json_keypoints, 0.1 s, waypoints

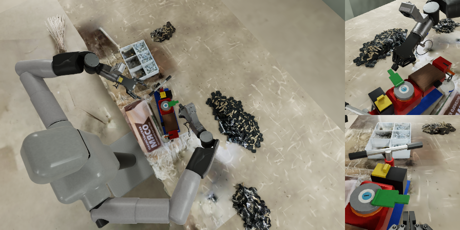R 541 1 133, 7 90 -43, 100 -9 -3, 0. L 399 163 218, 49 -69 -53, -81 -58 0, 69. Camera 336 -203 1046, 15 20 -97, 83 -56 1
{"right": {"points": [532.6, -106.5, 184.5, 531.0, 2.2, 132.8, 550.9, 0.5, 132.3]}, "left": {"points": [339.7, 245.1, 282.4, 362.8, 136.7, 218.4, 435.0, 188.8, 218.3]}}

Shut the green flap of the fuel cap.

{"right": {"points": [531.2, -85.6, 193.7, 528.9, 23.4, 142.6, 548.9, 21.7, 142.1]}, "left": {"points": [339.6, 244.4, 282.7, 362.6, 136.0, 218.6, 435.1, 188.3, 218.5]}}
